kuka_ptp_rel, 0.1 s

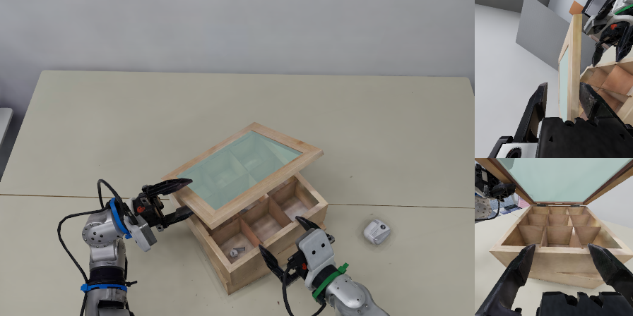R joints -27 -31 -1 -41 49 63 4, 326 -49 173, 73 64 -23, 66 -75 -1, 81. L joints -52 34 -3 45 -32 -57 -75, 358 108 257, 30 -93 23, -44 -35 -83, 43. Camera 3 -16 938, 54 6 -84, 6 -100 -4

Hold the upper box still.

R: PTP_REL {A1 0.08, A2 0.10, A3 -0.10, A4 -0.21, A5 0.12, A6 0.01, A7 -0.19}
L: GRIP(42.2)
